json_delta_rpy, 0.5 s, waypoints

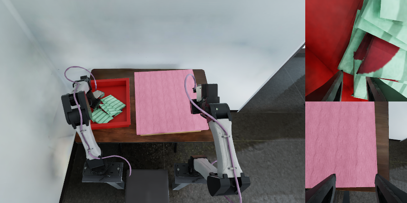R 266 -242 300, 61 -3 -79, 10 -99 11, 49. L 382 363 42, 0 0 -100, -43 -90 0, 30. Camera -169 -3 1009, 53 -1 -85, 1 -100 2

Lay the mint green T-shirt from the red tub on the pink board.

{"right": {"position": {"x": 0.1, "y": 0.0, "z": 0.1}, "grip": 0.54}, "left": {"position": {"x": -3.4, "y": -0.9, "z": -6.9}, "rotation": {"roll": -0.3, "pitch": 0.7, "yaw": -1.0}}}
